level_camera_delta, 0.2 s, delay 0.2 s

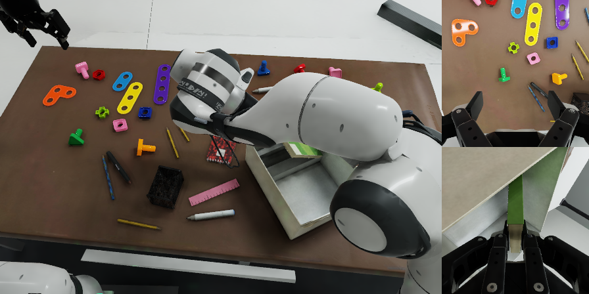R 155 679 436, 77 59 -23, 63 -73 26, 16. L -451 507 608, 1 100 3, 99 -1 -16, 87. Camera 847, -2 86 51, 100 2 0

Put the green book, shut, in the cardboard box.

R503503498500499501524
